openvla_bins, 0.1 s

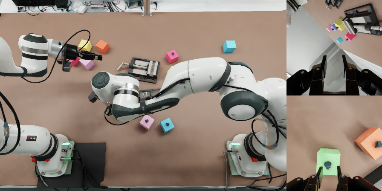R -146 70 958, 2 36 93, 52 -80 30, 31. L -230 -201 926, 94 12 33, -26 -36 89, 31. Camera 1035, -1 -36 -93

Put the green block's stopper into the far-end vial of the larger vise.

126 131 131 128 128 128 90 128 128 128 128 128 128 90
